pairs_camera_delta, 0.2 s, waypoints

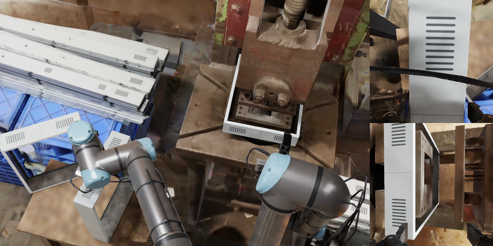R 370 60 1698, 24 -67 70, 5 -71 -70, 87. L -284 159 1596, 5 43 90, -93 -30 19, 87. Camera 1784, 0 -54 -84

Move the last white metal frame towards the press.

R: position x=+0 y=-1 z=+0 rotation rx=+0.0 ry=-0.2 rz=+0.0 grip=+1 | L: position x=+0 y=-16 z=-25 rotation rx=-0.1 ry=+0.3 rz=-0.1 grip=+1
